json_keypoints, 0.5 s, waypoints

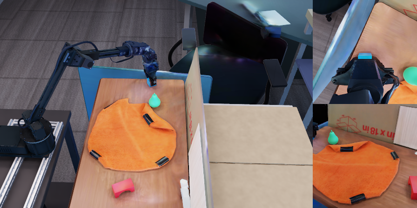R 348 307 21, 16 8 -98, 44 -90 0, 28. Camera 415 -656 838, -3 71 -70, 100 5 0
{"arm": {"points": [329.1, 297.3, 139.0, 337.7, 328.7, 21.1, 358.7, 286.0, 20.9]}}

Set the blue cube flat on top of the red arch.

{"arm": {"points": [298.5, 239.2, 195.4, 309.9, 265.3, 77.5, 325.5, 233.4, 77.2]}}
